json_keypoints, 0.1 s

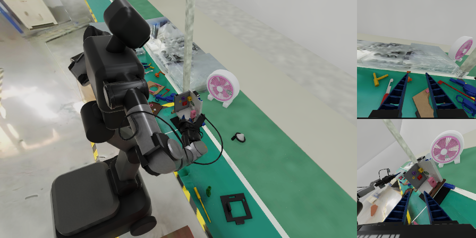R 290 -149 190, 35 92 -20, 73 -40 -56, 37. L 286 479 151, 98 1 -19, 4 -99 15, 45. Camera -130 -892 1081, 31 62 -73, 90 -43 1
{"right": {"points": [248.1, -259.3, 213.6, 268.9, -138.0, 205.8, 310.8, -160.7, 174.0]}, "left": {"points": [168.0, 477.6, 173.9, 287.2, 447.2, 156.1, 284.5, 511.5, 146.6]}}

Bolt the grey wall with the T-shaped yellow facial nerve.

{"right": {"points": [233.8, -296.3, 223.8, 252.4, -176.3, 201.2, 301.1, -201.3, 182.6]}, "left": {"points": [193.4, 499.6, 158.1, 314.6, 496.6, 130.4, 296.7, 558.9, 122.3]}}
